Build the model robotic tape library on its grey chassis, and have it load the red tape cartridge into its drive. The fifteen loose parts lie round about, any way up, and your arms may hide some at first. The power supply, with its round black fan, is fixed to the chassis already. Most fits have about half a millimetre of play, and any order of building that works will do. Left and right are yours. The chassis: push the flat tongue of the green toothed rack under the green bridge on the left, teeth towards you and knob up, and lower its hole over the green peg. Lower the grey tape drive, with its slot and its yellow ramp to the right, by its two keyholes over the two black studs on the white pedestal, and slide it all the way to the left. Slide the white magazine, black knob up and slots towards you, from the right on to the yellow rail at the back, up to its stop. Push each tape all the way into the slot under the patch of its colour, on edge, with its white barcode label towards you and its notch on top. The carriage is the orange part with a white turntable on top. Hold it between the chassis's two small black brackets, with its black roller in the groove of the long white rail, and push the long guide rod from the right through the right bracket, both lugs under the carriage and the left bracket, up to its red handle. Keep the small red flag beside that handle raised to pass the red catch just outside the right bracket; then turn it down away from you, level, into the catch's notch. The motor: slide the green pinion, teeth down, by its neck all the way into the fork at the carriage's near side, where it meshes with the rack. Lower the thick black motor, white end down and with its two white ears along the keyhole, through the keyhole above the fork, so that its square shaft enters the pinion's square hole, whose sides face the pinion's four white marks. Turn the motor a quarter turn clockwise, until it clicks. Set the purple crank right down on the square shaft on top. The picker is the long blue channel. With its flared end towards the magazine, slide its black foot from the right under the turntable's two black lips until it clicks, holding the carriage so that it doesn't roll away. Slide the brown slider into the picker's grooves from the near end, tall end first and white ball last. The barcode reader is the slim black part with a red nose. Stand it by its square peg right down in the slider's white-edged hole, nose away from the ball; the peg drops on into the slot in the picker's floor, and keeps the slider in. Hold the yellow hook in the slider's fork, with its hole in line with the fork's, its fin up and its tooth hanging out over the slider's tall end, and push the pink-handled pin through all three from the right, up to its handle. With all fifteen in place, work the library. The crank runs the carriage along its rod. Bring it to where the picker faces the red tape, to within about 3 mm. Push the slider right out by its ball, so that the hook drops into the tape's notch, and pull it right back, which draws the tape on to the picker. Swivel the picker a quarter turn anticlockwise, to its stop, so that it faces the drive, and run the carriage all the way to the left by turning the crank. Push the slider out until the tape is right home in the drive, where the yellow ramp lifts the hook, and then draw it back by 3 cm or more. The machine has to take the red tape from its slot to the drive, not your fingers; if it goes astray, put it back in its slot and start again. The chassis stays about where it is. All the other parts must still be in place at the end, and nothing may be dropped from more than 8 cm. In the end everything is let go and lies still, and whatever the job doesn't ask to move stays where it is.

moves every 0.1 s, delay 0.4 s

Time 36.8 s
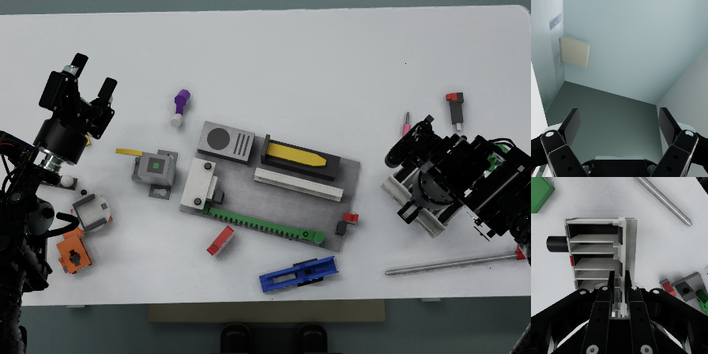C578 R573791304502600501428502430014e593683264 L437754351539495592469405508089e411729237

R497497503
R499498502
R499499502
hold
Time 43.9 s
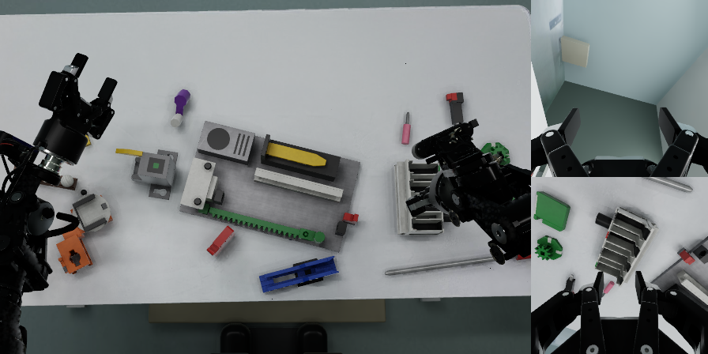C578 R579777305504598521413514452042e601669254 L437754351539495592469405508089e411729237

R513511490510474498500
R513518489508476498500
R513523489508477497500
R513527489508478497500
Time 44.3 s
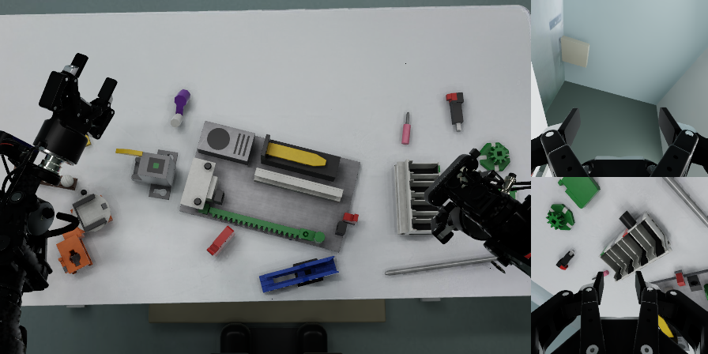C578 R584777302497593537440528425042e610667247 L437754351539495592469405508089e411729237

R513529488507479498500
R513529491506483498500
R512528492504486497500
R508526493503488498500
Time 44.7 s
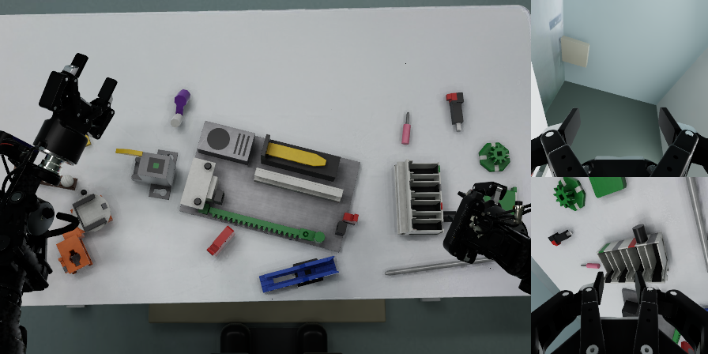C578 R587784298485587547472541413042e616672244 L437754351539495592469405508089e411729237

R507524495503491498500
R505519496502494499500
R502514497501495499500e489511514
R501508499e489505512
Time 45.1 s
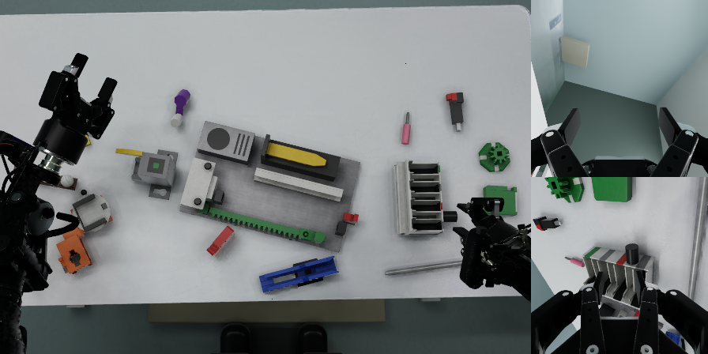C578 R591795295476584549494549413042e617680247 L437754351539495592469405508089e411729237

R499503499
hold
hold
hold
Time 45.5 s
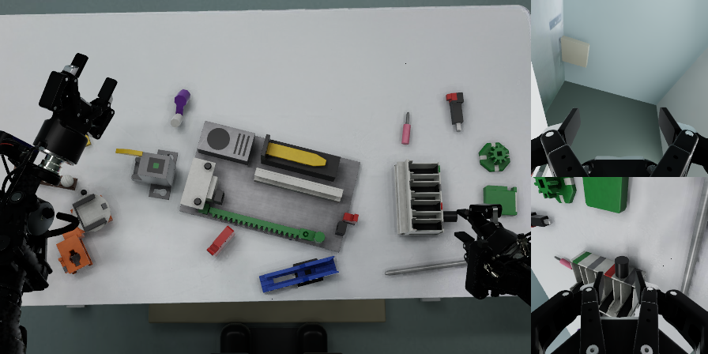C578 R592800293474583550501551414042e615685251 L437754351539495592469405508089e411729237

hold
R498507504
R497512507
R496514506
R497512505e488510512
R497509504e487508511
R498506502
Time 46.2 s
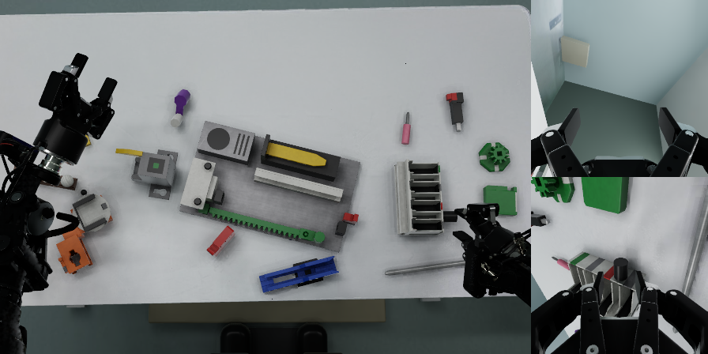C578 R592803295474583550501552414042e613687253 L437754351539495592469405508089e411729237

R498505501
R499506502
R498507503
R498507503
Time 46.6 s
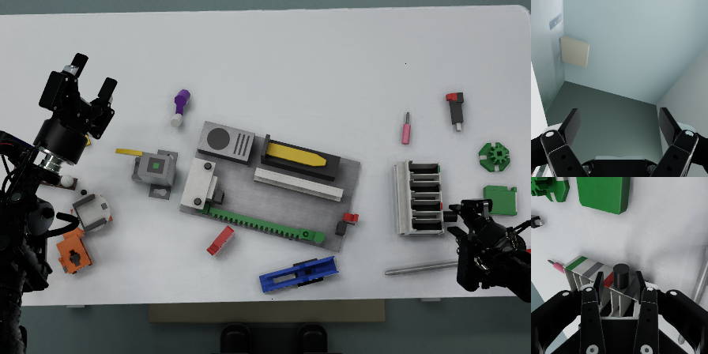C578 R591806297474583550501552414042e610690256 L437754351539495592469405508089e411729237

R498505501e492505506
R499503500499500501460e493502505
R499501500500499500460
R500500501500500500472
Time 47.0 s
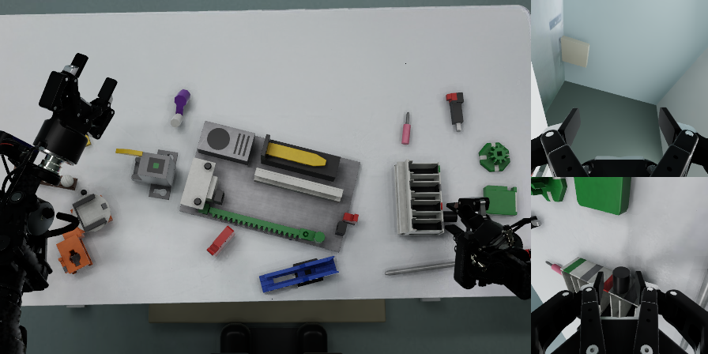C578 R590808298474583550501552414042e608692258 L437754351539495592469405508089e411729237

R501500500500500500479
R500500500500500500479
R500500500500500500479
hold
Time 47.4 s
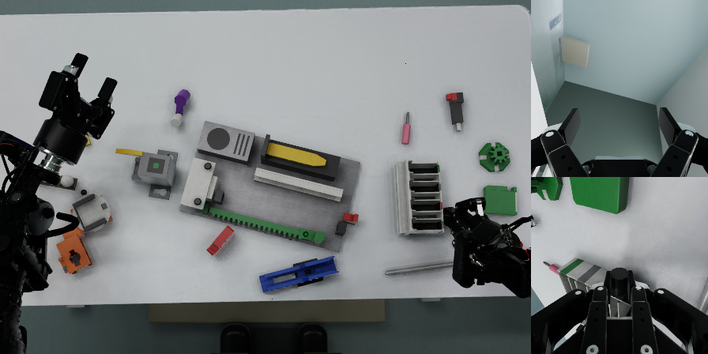C578 R590809298474583549500551414022e607692259 L437754351539495592469405508089e411729237

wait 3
R500490500
R500479500
R500469503
R499464504
R499476504
R498490504
hold
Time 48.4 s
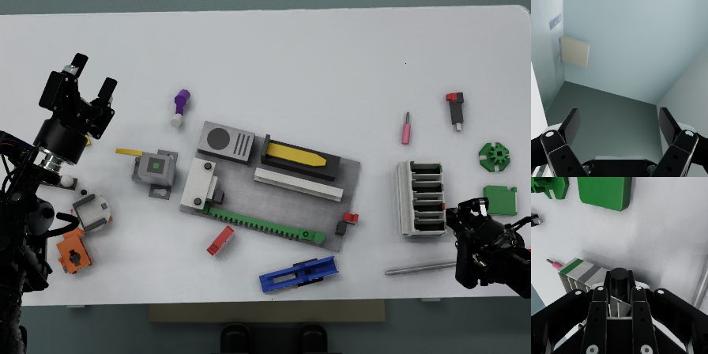C578 R590802297474584548501550414022e608687257 L437754351539495592469405508089e411729237

hold
hold
hold
R494494501498503503490
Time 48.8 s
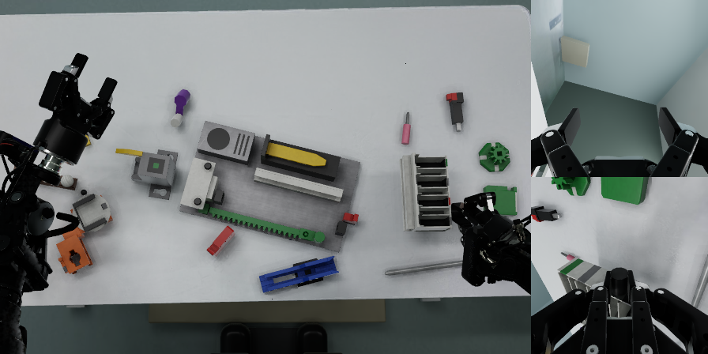C578 R590797298474583549500551414022e609680255 L437754351539495592469405508089e411729237

R488488502497506506490
R478479506495511511490
R473475506492515514490
R473473507490517517490
R476474506488518518490
R480476506487519518490
R483478507487519518490
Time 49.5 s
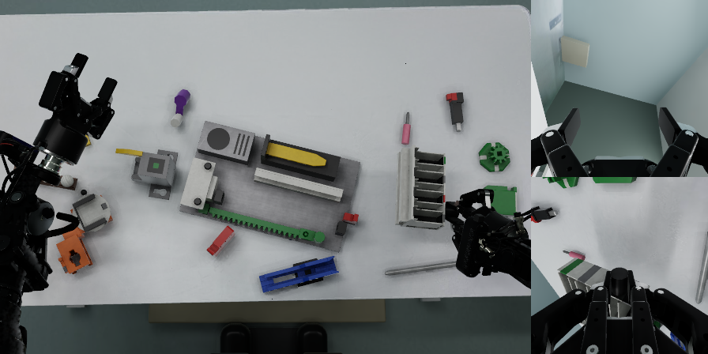C578 R583790299470584546480541411022e609676253 L437754351539495592469405508089e411729237

R486481505486519519490
R487482504485519519490
R490484504484519518490
R491486503483519518490
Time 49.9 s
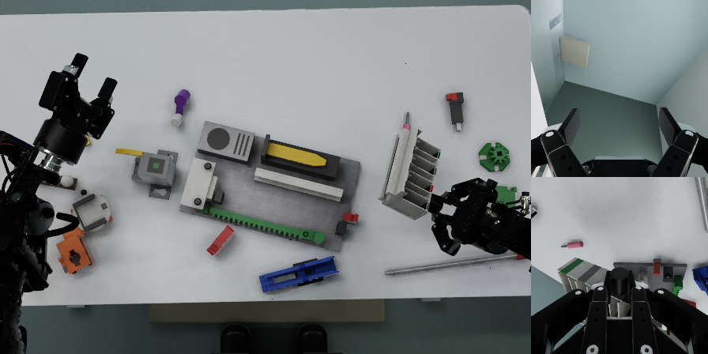C578 R574780301459583538447513416022e612672249 L437754351539495592469405508089e411729237

R493487502483519519490
R494488502483519519490
R496491502482519519490
R496491502482518519490e514518493
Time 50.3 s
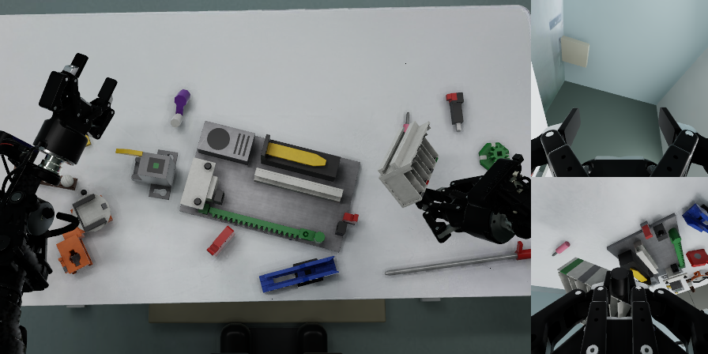C578 R570774302447578532427476436022e615673246 L437754351539495592469405508089e411729237

R498493501481518519490e516520491
R499493501481520520490
R500496500482519520490
R499496501482518520490
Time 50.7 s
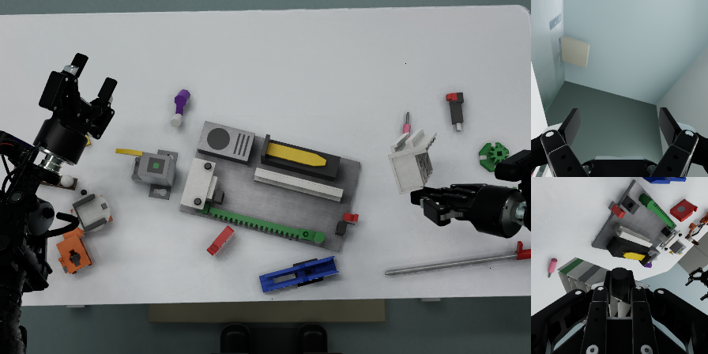C578 R568769303434569528425442467022e618677245 L437754351539495592469405508089e411729237

R500497502481519520490e511519491
R500497502482519520490e512519489
R503499501482520520490
R503501501482520519490
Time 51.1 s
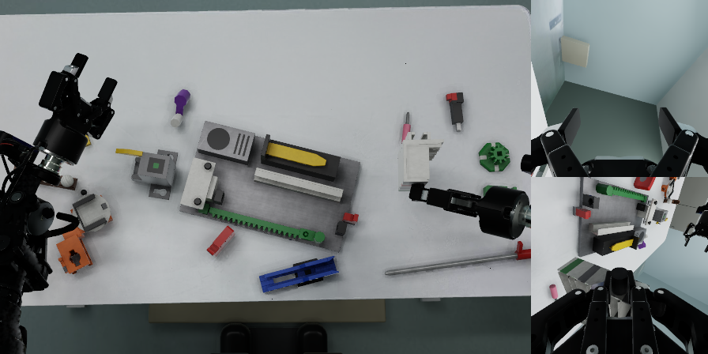C578 R568767303423555532443418506022e622684242 L437754351539495592469405508089e411729237

R499500501482519520490
R499501501482519521490e508516490
R498503502483519520490e509517488
R501503502483521520490
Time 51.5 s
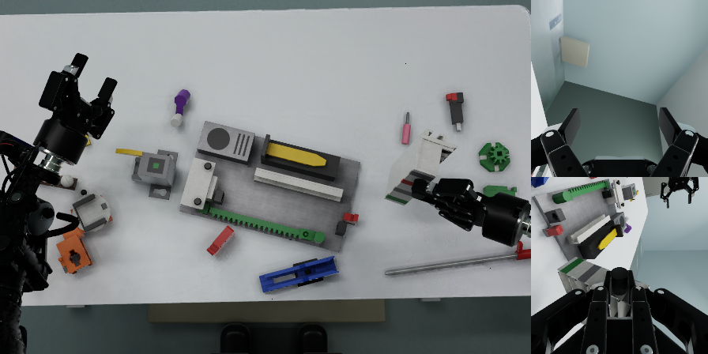C578 R568766305419541543477412540022e625690239 L437754351539495592469405508089e411729237

R499504502483520520490
R498503503484520521490
R495504503484520521490e503515493
R494504504484521520490e504516492
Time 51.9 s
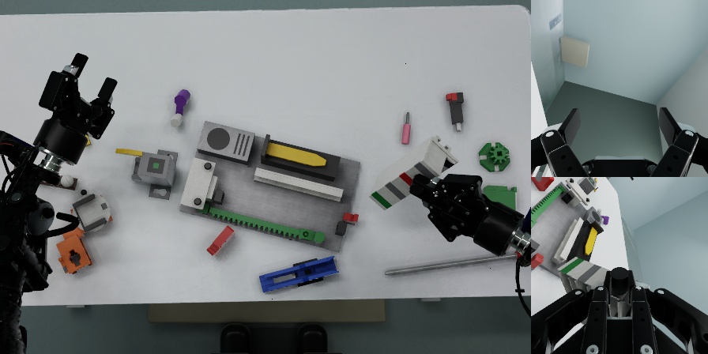C578 R568767306424529558518424562022e627695237 L437754351539495592469405508089e411729237

R496505505485522520490
R495506506486522520490
R491506507487521520490
R489506508487520519490e495524501
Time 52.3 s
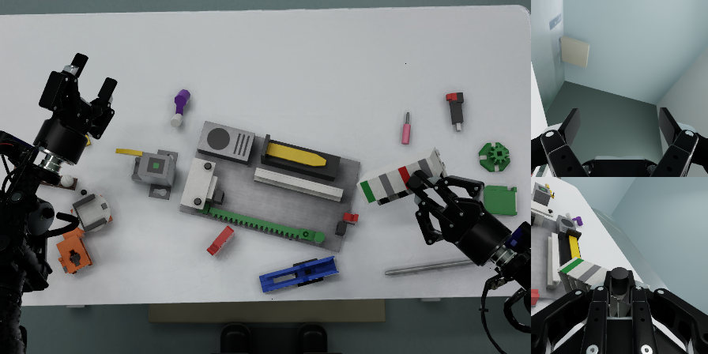C578 R567768308437522574558450564022e628700236 L437754351539495592469405508089e411729237

R489507509489518516490e495528498
R490509508491517515490
R489515506493512511490
R489519503494509509490
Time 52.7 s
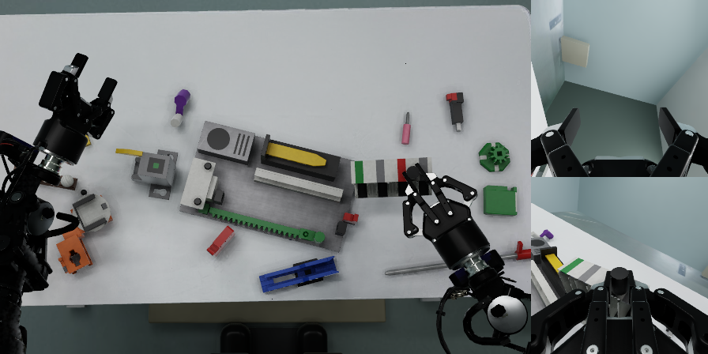C578 R565770312458523588586481546022e626708236 L437754351539495592469405508089e411729237

R493521501496505504490
R494519499499502502490
R497511499e496514492
R498503500e499508492
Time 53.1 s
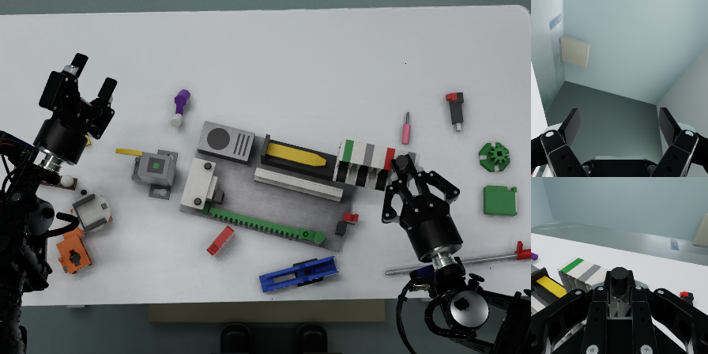C578 R561774316471525592595499530022e624720233 L437754351539495592469405508089e411729237

hold
hold
hold
hold
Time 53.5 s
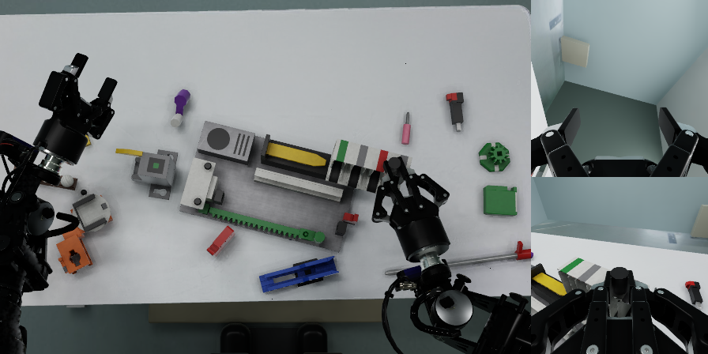C578 R560779316473525593596500528022e622727231 L437754351539495592469405508089e411729237

R498503499
R498506499499500500490
R496505500
R494503501e496512490
R492501502e495515488
R493503500
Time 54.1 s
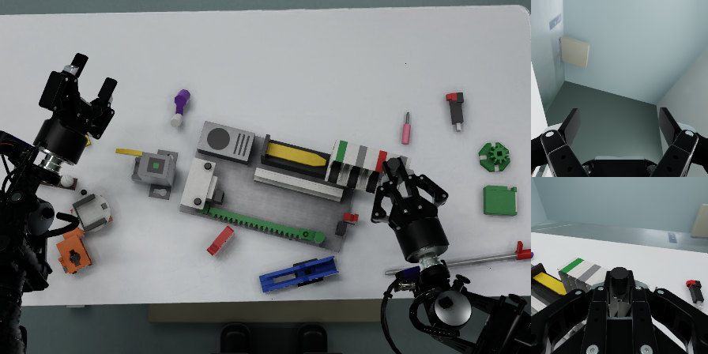C578 R559780316472526593596501528022e621729229 L437754351539495592469405508089e411729237

R492502500
R492501501
R495501501e495512489
R495501501e495514486
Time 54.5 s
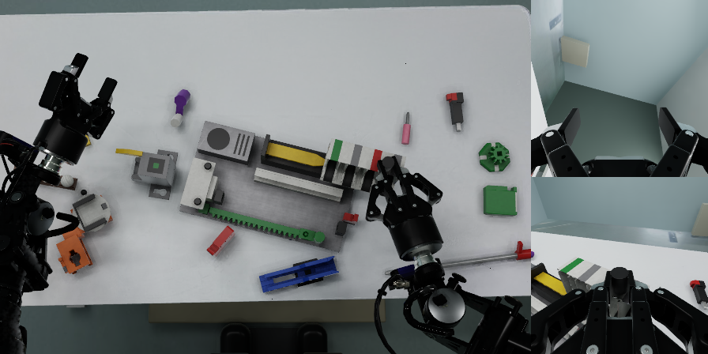C578 R556780316472526592596501528022e620732227 L437754351539495592469405508089e411729237

R495503499
R494501500
R498501500
Re498505493
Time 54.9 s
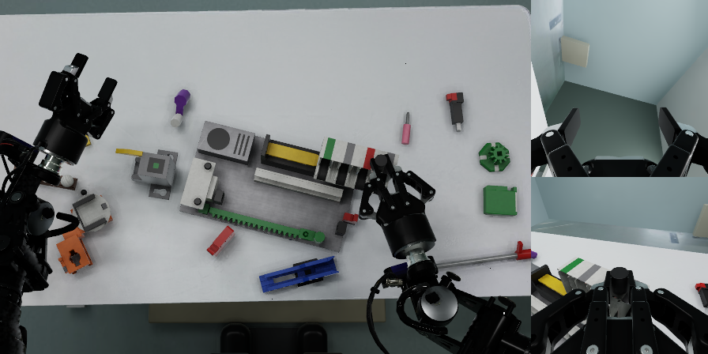C578 R554780317473526593596500528022e618735226 L437754351539495592469405508089e411729237

Re499505493
hold
hold
hold
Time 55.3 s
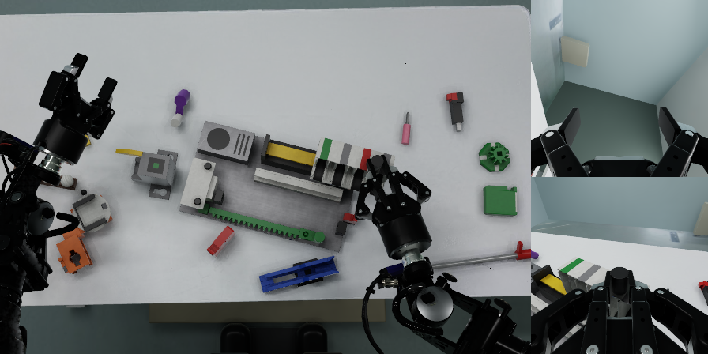C578 R553780317472526592596500529022e617737225 L437754351539495592469405508089e411729237

R497500501
R494500502
R490500502
R489499502e488515491
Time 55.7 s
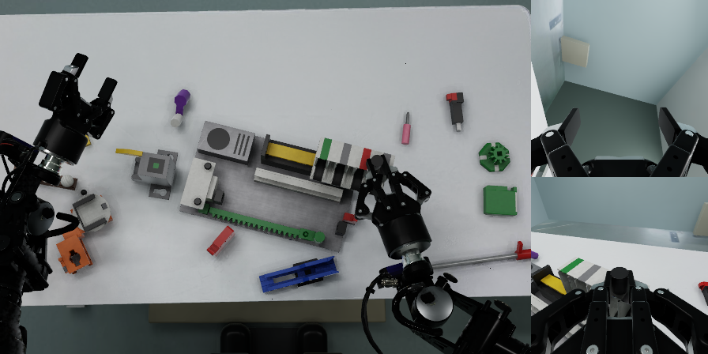C578 R552780317472526592596501528022e616739224 L437754351539495592469405508089e411729237

R488500503e486517488
R489501501
R488501501
R489500502
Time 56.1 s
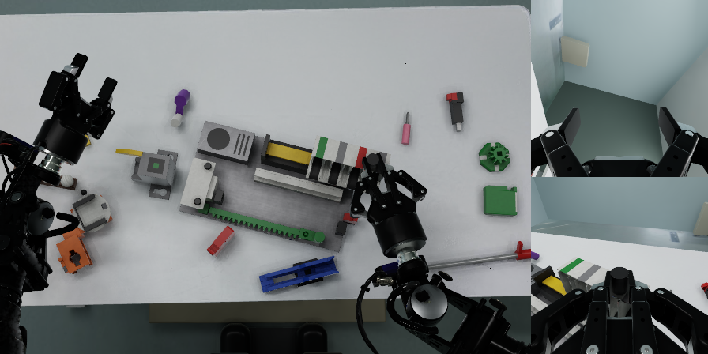C578 R549780318472526592596500529022e614741224 L437754351539495592469405508089e411729237

R489500503e485514490
R490500502e484515487
R493501500
R492500500
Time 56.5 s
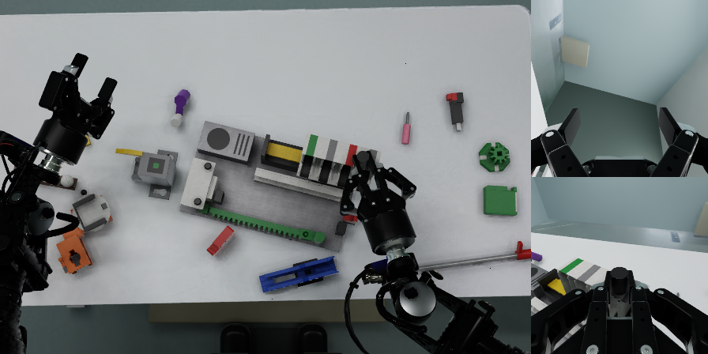C578 R545780319473526592596501528022e609745222 L437754351539495592469405508089e411729237

R492500501
R491500502e486511490
R494500501e486511487
R499501499
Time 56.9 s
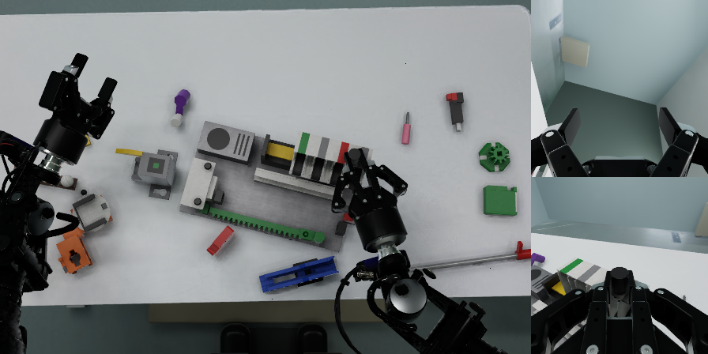C578 R542780320473526593596501528022e605749219 L437754351539495592469405508089e411729237

hold
hold
hold
R500500499500500500516
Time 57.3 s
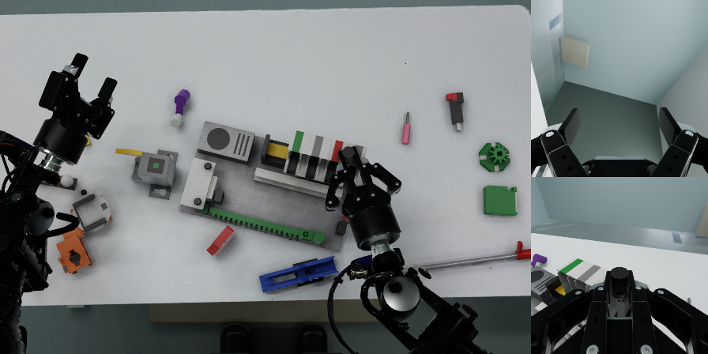C578 R540780321473526592596501528022e601752218 L437754351539495592469405508089e411729237

R499500499500500500516
R499500499500500500513
hold
hold
hold
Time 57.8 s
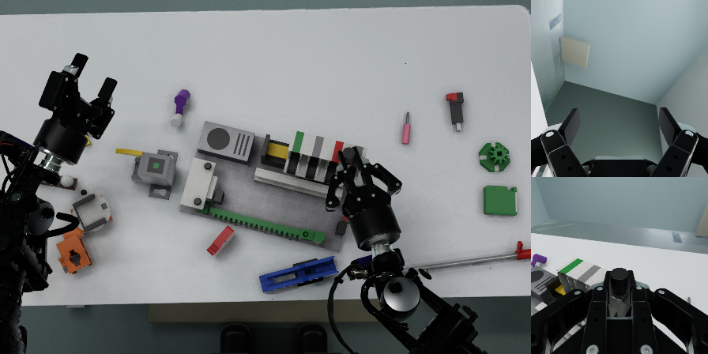C578 R540780320473526592596501528034e601752217 L437754351539495592469405508089e411729237

hold
R503498492
R505496485
R506497484
R504499491e497504482
R503500493e494505481
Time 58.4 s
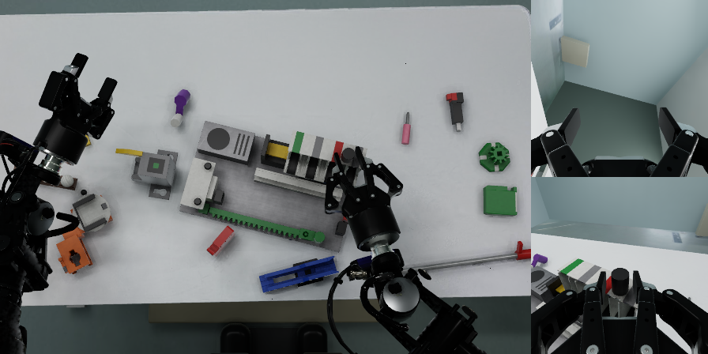C578 R540779319473526593596501528036e601752216 L437754351539495592469405508089e411729237

R502500491
R501499491
R503498493
R503499493e496502485
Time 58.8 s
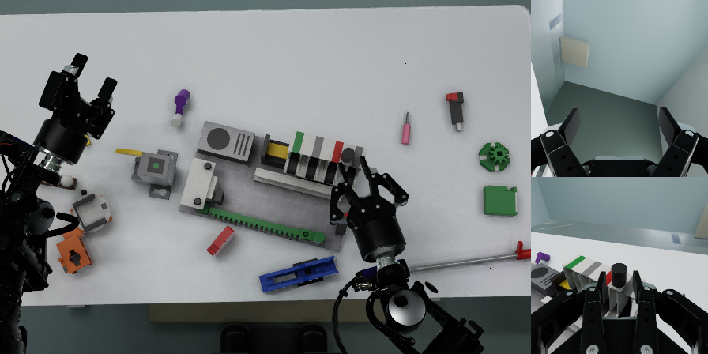C578 R542778315473526593596500528036e602752211 L437754351539495592469405508089e411729237

R503499493e494503483
R501500493
R500500496
hold
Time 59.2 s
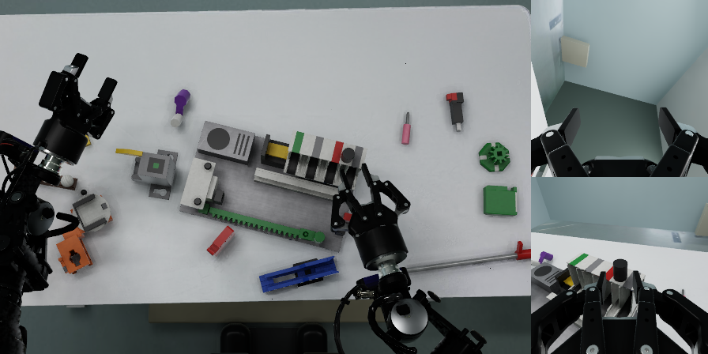C578 R543777312473526593596500528036e602752207 L437754351539495592469405508089e411729237

hold
hold
R511497500 L504504493497499498460
R522493501 L507509486494499496460
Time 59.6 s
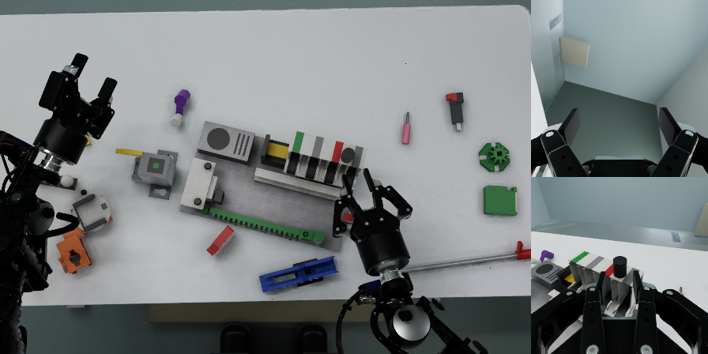C578 R543777310473526592596501528036e601753203 L437754351539495592469405508089e410729236

R540489502 L512516473488499494460
R551485502 L514521465485497493478
R560483502 L518523459483498492491
R561483501 L518525458482497491500
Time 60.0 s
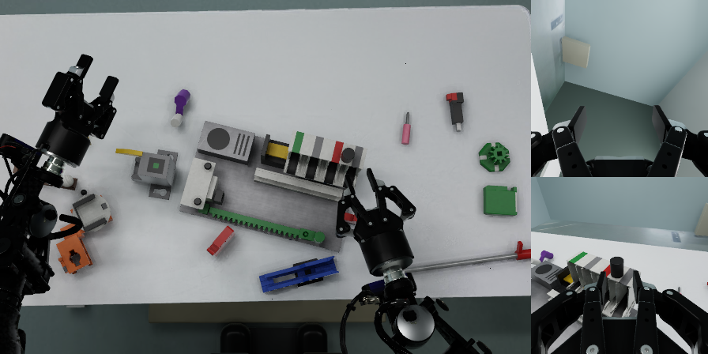C578 R547776310473526592596501528036e605750202 L439755348538498592466407512058e408728233

R560484501 L519524458483497491500
R558485501 L520525458482498490500
R552488501 L520525458482498490500
R547490501 L519524459483497491500
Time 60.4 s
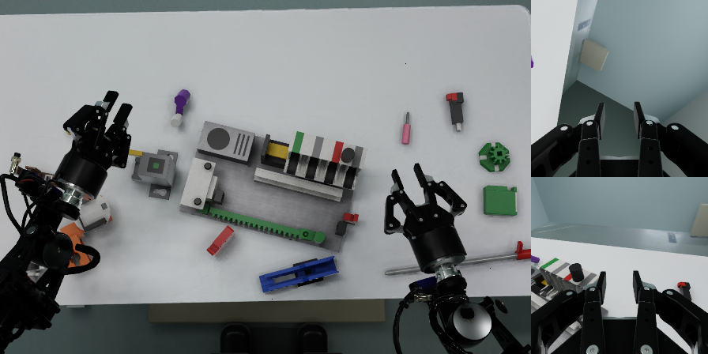C578 R569768311472526593596502528036e617740198 L446764333534516593454417531037e402726223

R538492501 L520524458482497491500
R532493501 L520524459482497491500
R523495501 L520523459483497491500
R518497501 L520523459483497490500
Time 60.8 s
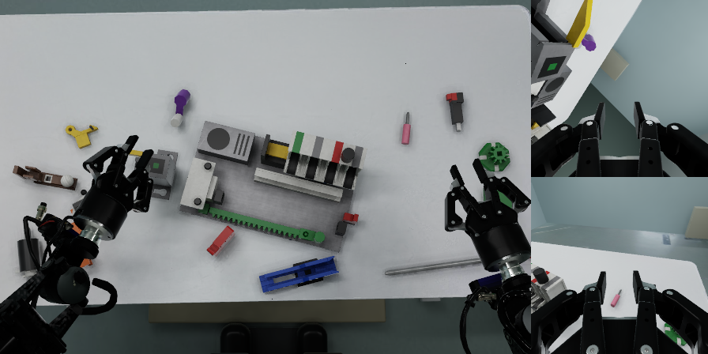C578 R590762311472526592596502529036e626727194 L454774316534535587442435549037e399725216

R510499500 L520524459483497490500
R505500500 L520524459482497490500
L521523459483497490500
L520522461484497491500
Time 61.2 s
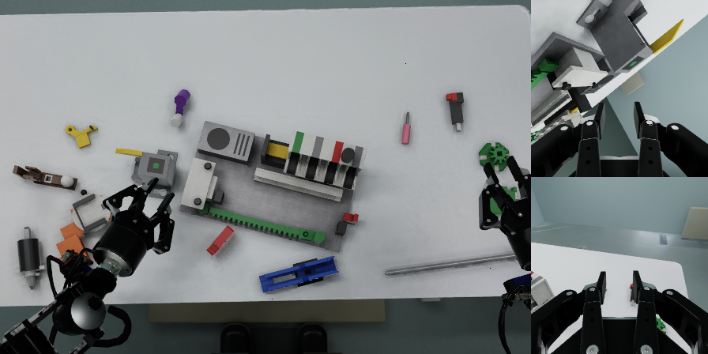C578 R600759311472526592596501529036e629721193 L462784299536552578432458560037e398725211

L518520465485498492500
L516517469487498493500
L514516478490498495500
L514516485492499496500
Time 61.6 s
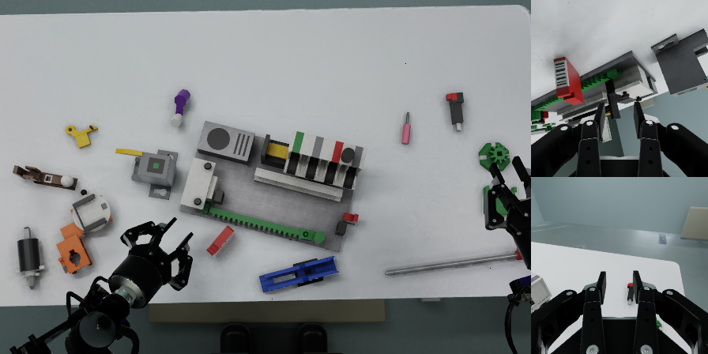C578 R601759311472526592596501528036e629721193 L469793283540565565425483564037e398727208

L511514497496499497500
L509512505
L505506505
L503501502
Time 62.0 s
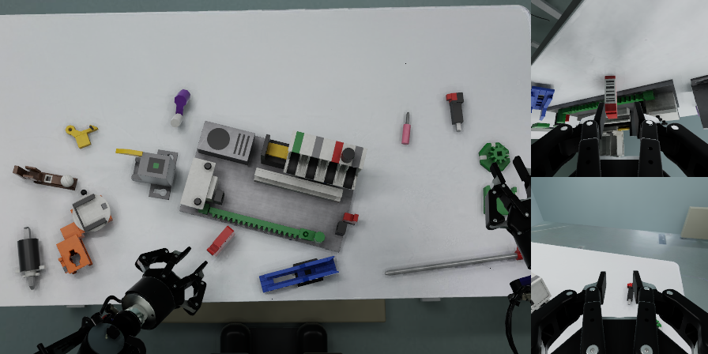C578 R601759311473526592596501528036e629721193 L475800273544571555423499563037e400730206

hold
hold
hold
hold
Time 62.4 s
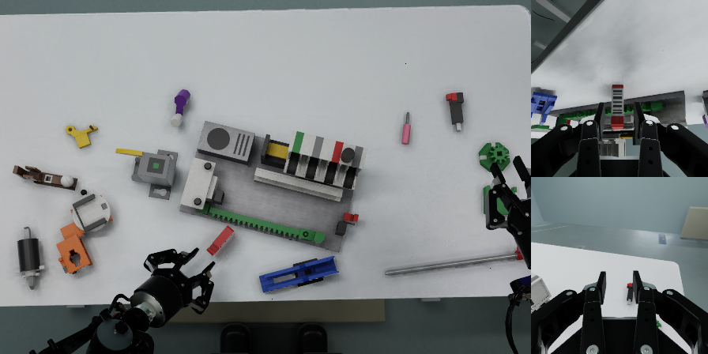C578 R601759311473526593596501528036e629721193 L477803274545571555422500563037e402734207

L504506504
L507510507
L509509508
L508508507
L506506505
L503503503
L503503503
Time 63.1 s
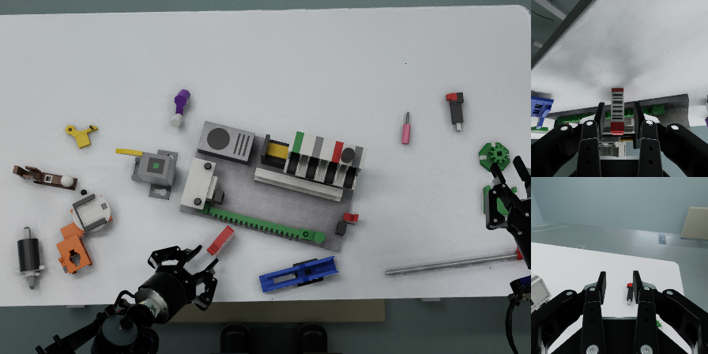C578 R601759311473526593596501528036e629721193 L479806277545571555422500563037e404736209

L503505504
L504505504
L504504504
L503503503
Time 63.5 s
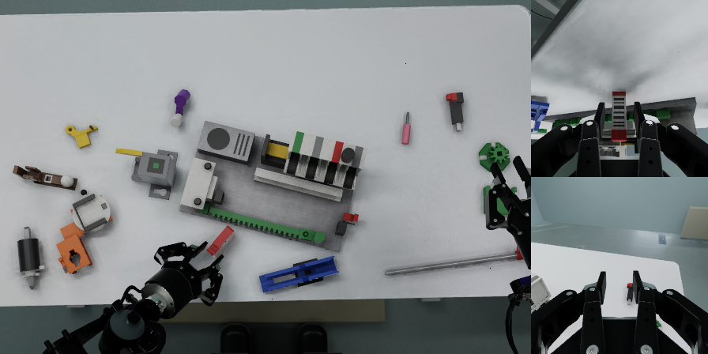C578 R601759311473526593596501528036e629721193 L480808278545571555422500563037e406738210

L502501502500500500463
L501500500500500500463
L500500500500500500477
L500500500500500500484
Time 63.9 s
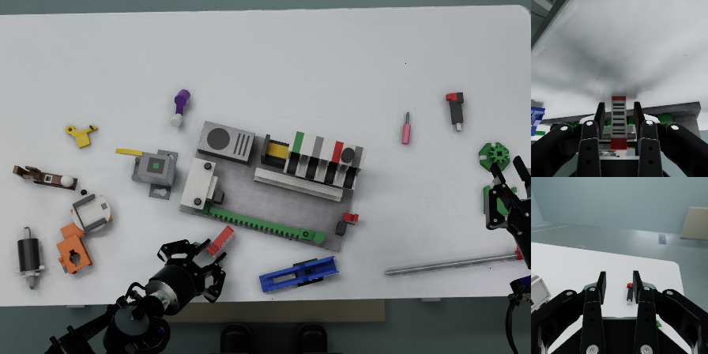C578 R601759311473526593596501528036e629721193 L482810279545571555422500563037e408740211

L500500500500500500484
L500500500500500500484
hold
hold
